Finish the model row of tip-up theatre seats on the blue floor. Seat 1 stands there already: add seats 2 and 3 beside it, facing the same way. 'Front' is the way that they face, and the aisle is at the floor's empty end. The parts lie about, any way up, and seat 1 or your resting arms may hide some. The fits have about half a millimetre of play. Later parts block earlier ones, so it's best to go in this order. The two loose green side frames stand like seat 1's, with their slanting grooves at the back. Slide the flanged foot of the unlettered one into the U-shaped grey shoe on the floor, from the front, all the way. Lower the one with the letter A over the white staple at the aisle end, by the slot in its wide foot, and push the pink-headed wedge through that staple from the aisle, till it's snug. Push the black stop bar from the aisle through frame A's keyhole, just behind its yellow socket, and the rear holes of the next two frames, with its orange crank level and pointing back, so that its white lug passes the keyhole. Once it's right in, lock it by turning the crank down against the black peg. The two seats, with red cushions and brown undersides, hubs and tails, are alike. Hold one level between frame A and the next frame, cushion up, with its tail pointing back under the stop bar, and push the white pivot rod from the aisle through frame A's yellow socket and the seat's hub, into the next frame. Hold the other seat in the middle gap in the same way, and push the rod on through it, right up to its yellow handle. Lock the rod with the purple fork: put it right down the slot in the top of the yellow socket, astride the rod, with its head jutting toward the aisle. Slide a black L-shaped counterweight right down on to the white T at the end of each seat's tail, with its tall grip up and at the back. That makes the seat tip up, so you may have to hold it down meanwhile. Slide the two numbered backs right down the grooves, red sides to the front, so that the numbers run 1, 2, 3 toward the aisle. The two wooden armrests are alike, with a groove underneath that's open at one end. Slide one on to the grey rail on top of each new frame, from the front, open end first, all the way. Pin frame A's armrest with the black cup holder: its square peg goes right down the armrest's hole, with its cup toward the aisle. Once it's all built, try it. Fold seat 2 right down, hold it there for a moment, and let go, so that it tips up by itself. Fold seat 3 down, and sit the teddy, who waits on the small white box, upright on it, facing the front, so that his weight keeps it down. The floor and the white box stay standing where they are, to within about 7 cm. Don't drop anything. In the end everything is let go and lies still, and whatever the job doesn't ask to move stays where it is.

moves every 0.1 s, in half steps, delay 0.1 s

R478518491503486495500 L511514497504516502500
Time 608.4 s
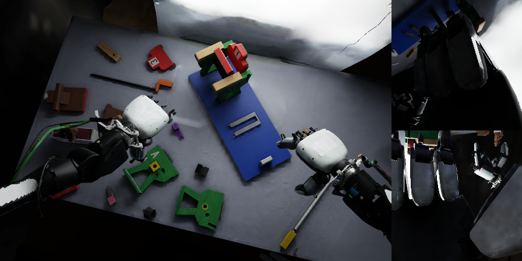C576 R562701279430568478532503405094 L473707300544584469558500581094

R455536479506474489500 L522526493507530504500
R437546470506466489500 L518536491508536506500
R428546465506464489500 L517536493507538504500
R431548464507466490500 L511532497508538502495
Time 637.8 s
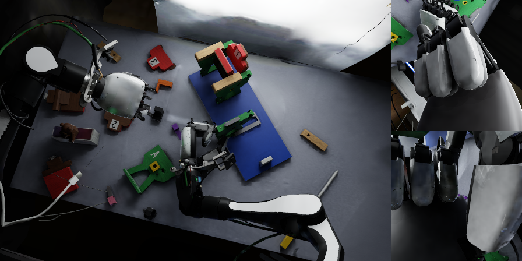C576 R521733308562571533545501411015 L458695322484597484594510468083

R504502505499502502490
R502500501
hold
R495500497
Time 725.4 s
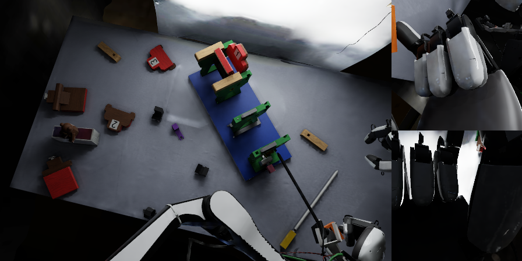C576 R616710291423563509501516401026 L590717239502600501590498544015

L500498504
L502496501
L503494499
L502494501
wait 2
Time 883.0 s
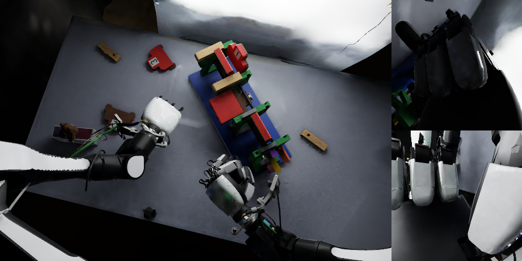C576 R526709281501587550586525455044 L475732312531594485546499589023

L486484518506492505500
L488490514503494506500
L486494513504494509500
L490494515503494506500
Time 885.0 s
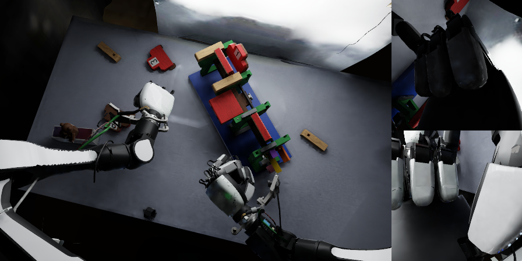C576 R526709281501587550586525455045 L469730323517598494534500594024

L520518526
L518518525
L515512519
L508514511
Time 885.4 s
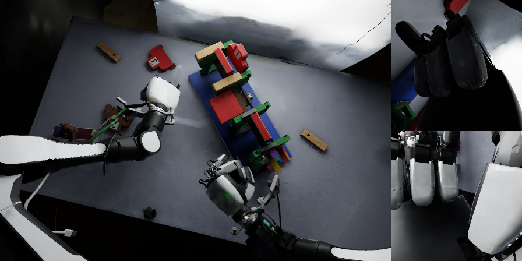C576 R526709281501587550586525455045 L472733328517598494534500594024

L503516504
L500518500
L498518499
L500516500
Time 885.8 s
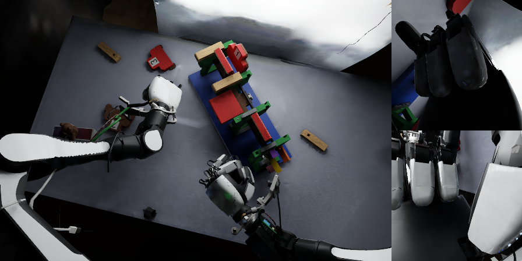C576 R526709281501587550586525455045 L473736329518598494534500594024

L500514500502500501496
L500514500
L498510499499500502476
L498504499499500502478
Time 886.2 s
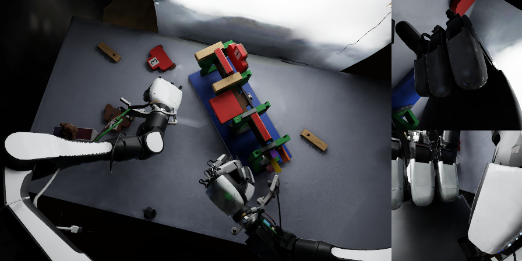C576 R526709281501587550586525455045 L473738329517598494534499594019

L498500499500500500488
L498500499500500500491
L500500500500500500491
L500502500500500500491
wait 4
R497510510499488493500 L500474500
R495520518497474485500 L501448498
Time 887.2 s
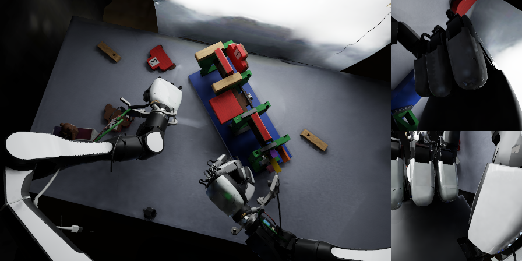C576 R525709281500587549586525456045 L473738328517598494534500594012

R501522523498470478500 L525434499501510498491
R514522525499476477500 L546434499502518496491
R513516523499484479500 L548448494500518496491
R507514522499486479500 L556454488498522495491
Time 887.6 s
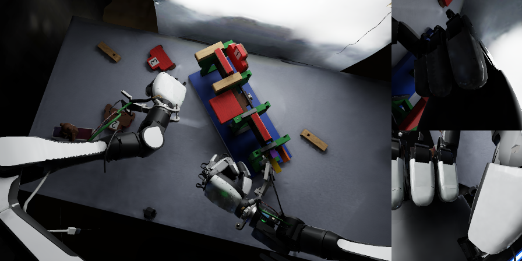C576 R523712283499588547595515474045 L477727329515599493540500592012

R501512521498484478500 L562456489500526496491
R499510520498484478500 L563456492502524496491
R499508524498488474500 L564454490501526494491
R498506530499492472500 L565452488500528491491
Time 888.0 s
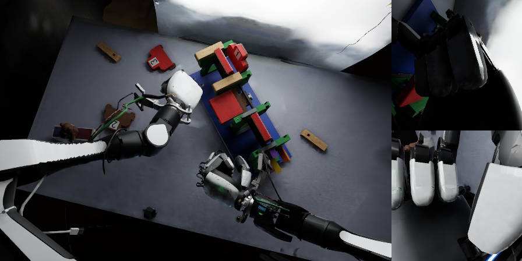C576 R522714286505589546599502485045 L488719327515598490555500584012

R493504526499494475500 L557456489502526492491
R492498528503500477500 L556454493502524492491
R492492532501502476500 L556452493502526492491
R493496519503508486500 L540466496502516492491
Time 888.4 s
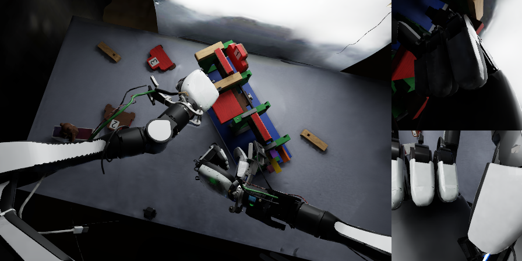C576 R521714292519587546598485488045 L499712325517598488569497573012

R492496516505510487500 L536470496501514494491
R497492519512516486500 L545464496503518495491
R498482526518520487500 L564452497503522490491
R491478522516518490500 L571452498503522490491
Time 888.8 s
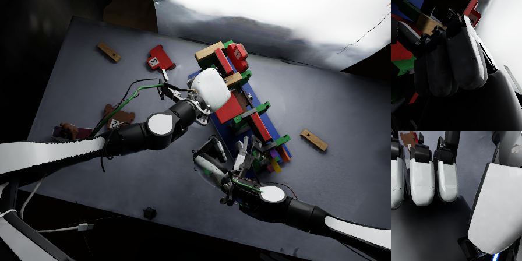C576 R522713297532582547594476478045 L506705324518597487577494564012

R496486516513520496500 L575464503501520494491
R504486518514522498500 L578476511501518498491
R507488517516520499500 L581482513501516498491
R508492515514520503500 L580494519500512500492
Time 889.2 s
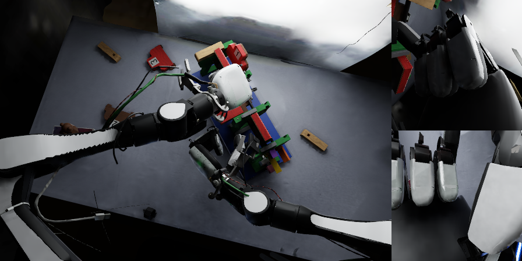C576 R522709301541576551590477462045 L520700324518597485585493553012

R510492516515520506500 L578504527501510503492
R512492520515520506500 L576510531501510503492
R514494521516520504500 L575514530501508503492
R512496520515518506500 L569516527503506504492
